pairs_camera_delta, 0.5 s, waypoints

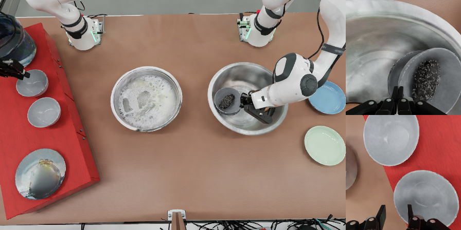R -622 -164 856, 35 27 90, -93 16 32, 36. L 335 -46 985, -29 14 95, -84 -51 -18, 4. Camera 1046, -1 -33 -95

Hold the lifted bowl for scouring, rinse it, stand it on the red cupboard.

R: position x=+162 y=-10 z=-19 rotation rx=-1.2 ry=+1.0 rz=+1.0 grip=-1 | L: position x=-74 y=-46 z=-91 rotation rx=-0.7 ry=-1.1 rz=-4.2 grip=-4
